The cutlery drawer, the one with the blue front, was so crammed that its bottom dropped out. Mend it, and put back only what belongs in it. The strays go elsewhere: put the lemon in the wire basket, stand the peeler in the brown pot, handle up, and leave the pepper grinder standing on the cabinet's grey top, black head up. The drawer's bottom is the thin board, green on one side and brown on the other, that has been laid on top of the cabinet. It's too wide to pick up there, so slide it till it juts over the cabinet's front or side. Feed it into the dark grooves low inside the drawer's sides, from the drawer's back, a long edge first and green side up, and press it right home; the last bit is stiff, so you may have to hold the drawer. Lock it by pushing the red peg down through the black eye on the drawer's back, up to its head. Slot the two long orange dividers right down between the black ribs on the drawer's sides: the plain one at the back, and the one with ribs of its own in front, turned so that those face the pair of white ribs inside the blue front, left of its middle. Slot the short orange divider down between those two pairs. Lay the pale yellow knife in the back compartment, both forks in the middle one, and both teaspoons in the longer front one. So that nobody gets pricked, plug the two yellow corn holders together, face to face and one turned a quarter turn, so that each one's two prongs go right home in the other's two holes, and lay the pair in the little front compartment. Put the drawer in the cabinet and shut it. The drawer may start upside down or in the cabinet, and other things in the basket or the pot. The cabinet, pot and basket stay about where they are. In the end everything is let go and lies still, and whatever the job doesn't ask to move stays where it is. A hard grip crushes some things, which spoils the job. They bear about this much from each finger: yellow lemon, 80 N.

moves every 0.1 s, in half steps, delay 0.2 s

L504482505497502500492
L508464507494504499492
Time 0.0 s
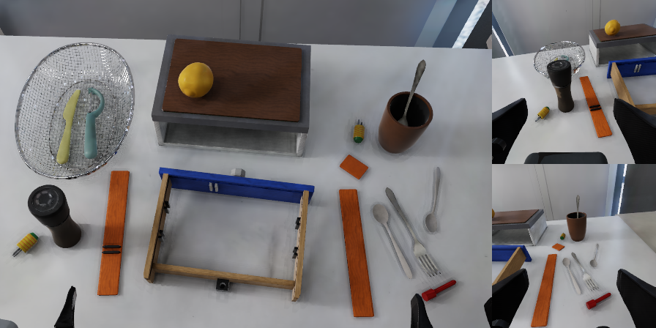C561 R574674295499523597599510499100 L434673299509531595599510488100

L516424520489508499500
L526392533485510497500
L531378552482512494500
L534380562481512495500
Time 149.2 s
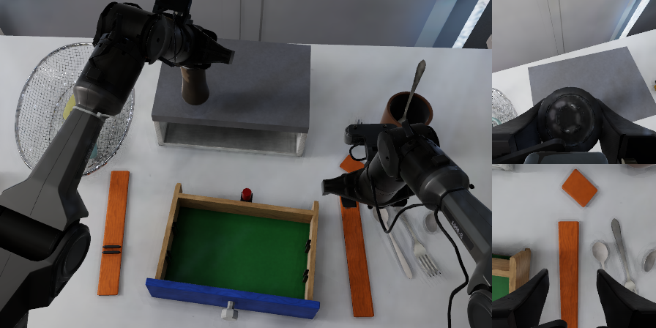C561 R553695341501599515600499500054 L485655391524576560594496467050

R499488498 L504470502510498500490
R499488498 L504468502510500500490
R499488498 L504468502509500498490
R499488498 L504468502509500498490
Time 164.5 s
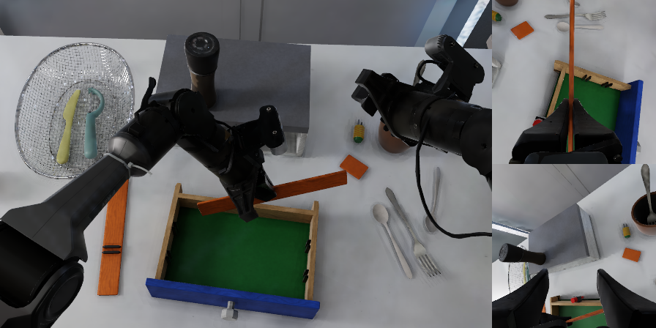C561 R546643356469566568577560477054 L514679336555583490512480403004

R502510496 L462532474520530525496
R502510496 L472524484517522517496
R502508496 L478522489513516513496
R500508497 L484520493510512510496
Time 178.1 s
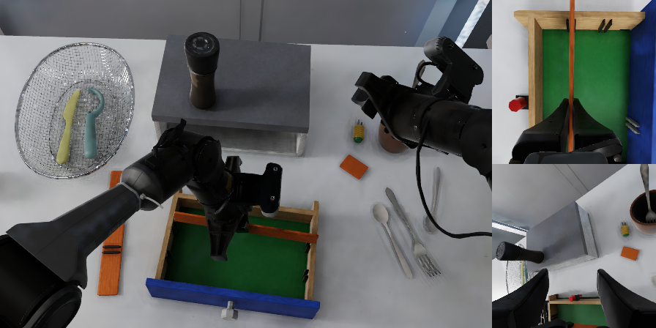C561 R546644356469567567578559477054 L504693328530595495489498401004

L500508500
L500508500
L500508500
L500508500
L500508500
L500506503
L500506503
L500506503
L501504502
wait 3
L500500503
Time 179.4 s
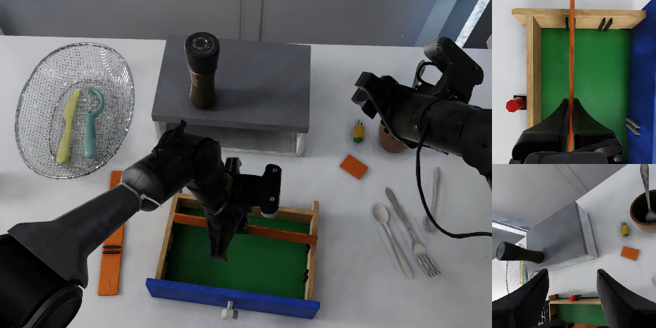C561 R546644356469567567578559477054 L504694328530595494489497401004

L500498503
L499496506
L499492508
L501496507
L501502504
L501504502
L500504500
hold
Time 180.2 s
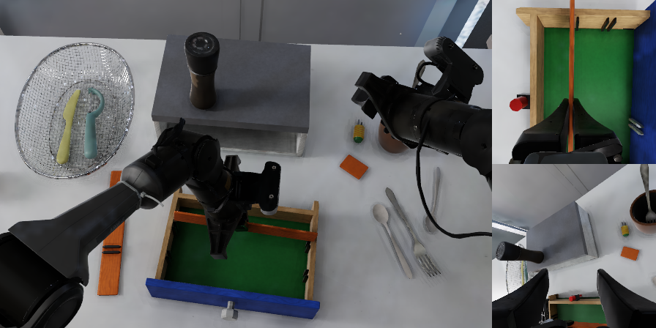C561 R546644356469567567578559477054 L504694329531595495490498401004

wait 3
L500502500
L500504500
L500508500
L500512500
L499516498
L499518496
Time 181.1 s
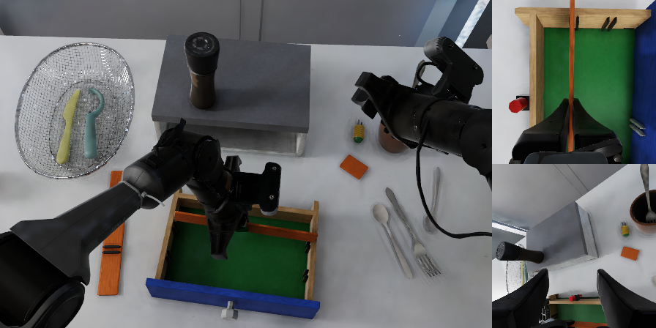C561 R546644356469567567578559477054 L504695329531595495489498401004

L499520496500498503496
L500500500500500500496
L500500500
hold
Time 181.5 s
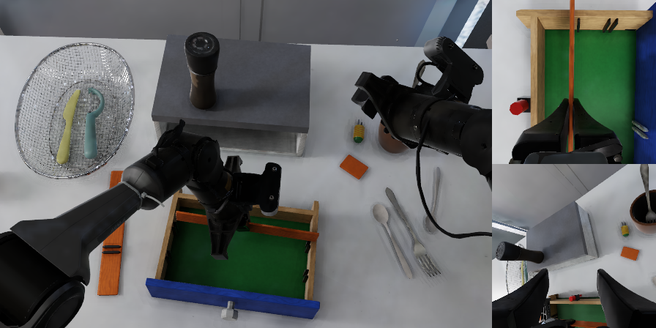C561 R546644356469567567578559477054 L504695330532595495489499401004

hold
L499498498
L497494497
L496488495
L495480494498500504496
L495478494
L495476494
L496480495
L497482497
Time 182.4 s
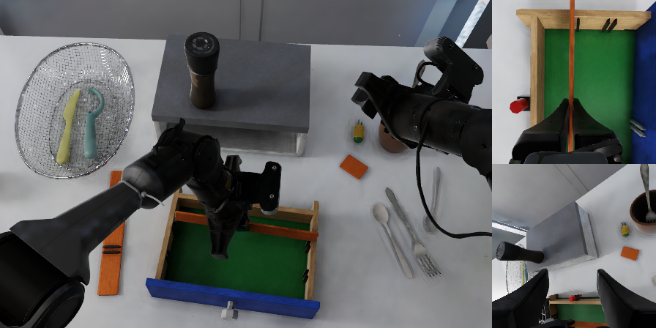C561 R546644356469567567578559477054 L504694329531595495489498401004

L499486498
L497486500
L497486500
L497486500
L499486498
L499486498
L499488498
